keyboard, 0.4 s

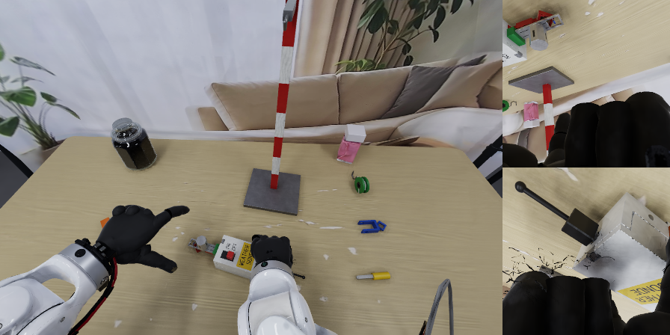R 38 583 209, -25 96 9, -31 1 -95, 71, tips -16 -97 213, 0 -191 207, -4 -128 129, 4 -129 100, 23 -132 101. L -193 469 227, 43 89 12, 8 -17 98, 90, tips -60 96 196, -44 220 195, -21 139 96, -6 135 87, 10 128 81. Camera 621, -1 74 68, 100 1 0

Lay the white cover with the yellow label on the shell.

R> d3 f1 s1 z19 thumb -13 13 -1 index -12 -15 1 L> a44 f13 w9 k2 q8 j1 z4 thumb -1 -1 0 index -1 1 0
